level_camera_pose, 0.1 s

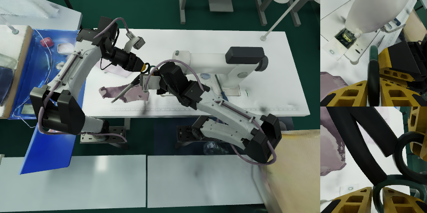R 0 657 353, -53 59 60, 4 -69 72, 10. L -45 612 372, 78 63 0, 48 -60 -64, 12. Camera 840, 4 95 31, 100 -5 0
R500664338447559560504431572010 L489653343578563500548440436012

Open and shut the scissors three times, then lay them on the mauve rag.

R500663339448559561501428570000 L489654343576565500549442435000
